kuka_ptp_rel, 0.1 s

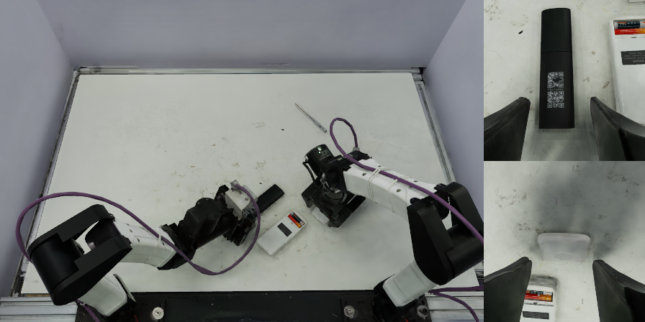R joints 26 92 53 -46 13 73, 243 -185 26, 19 -15 -97, -73 -68 -4, 62. L joints -52 89 21 43 -2 -1, 232 18 41, 58 -69 -42, -77 -64 -2, 65. Camera -153 26 947, 51 0 -86, -1 -100 0

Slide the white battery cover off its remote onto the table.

R: GRIP(63.4)
L: PTP_REL {A1 -0.04, A2 0.12, A3 0.04, A4 0.07, A5 -0.08, A6 -0.04}
L: GRIP(64.3)
